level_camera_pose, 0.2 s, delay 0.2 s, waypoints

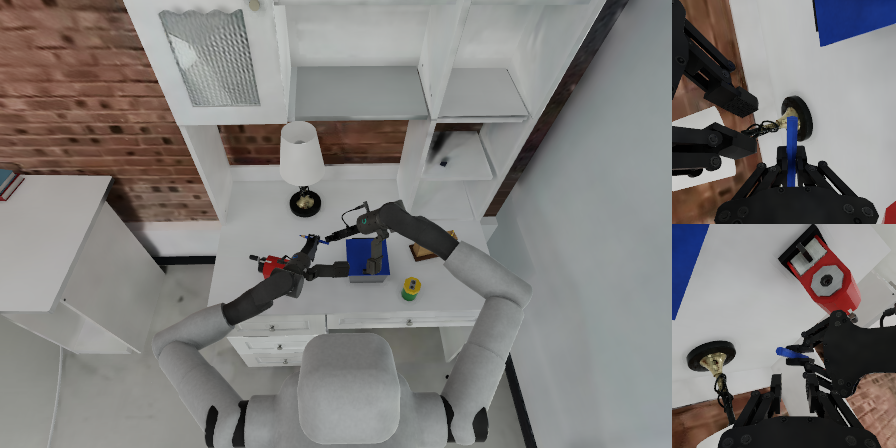R -5 954 608, -64 74 20, -67 -43 -60, 23. L -52 997 628, 26 50 82, -15 86 -48, 7. Camera 1195, 1 82 57, 100 -1 0
R499738402436574520433457440023 L487749407526550582485586452007

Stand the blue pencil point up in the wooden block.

R501740402438576521434435537024 L488748407530541586471590467000
